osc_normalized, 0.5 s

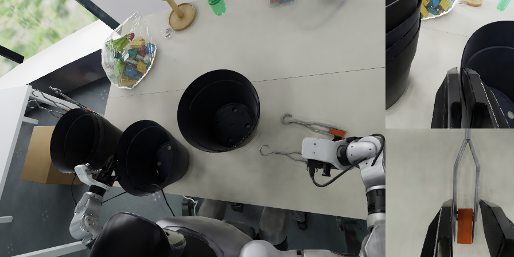R 239 -213 49, -1 64 -77, 100 -4 -5, 23. L 179 362 172, 92 4 -38, 12 -97 19, 3. Camera 155 -204 718, 20 46 -87, 13 -89 -44

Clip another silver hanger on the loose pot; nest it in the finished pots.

[-0.208, 0.337, 0.094, 0.515, -0.037, 0.061, 1.00, -0.001, 0.002, -0.001, 0.000, 0.000, 0.000, 1.00]
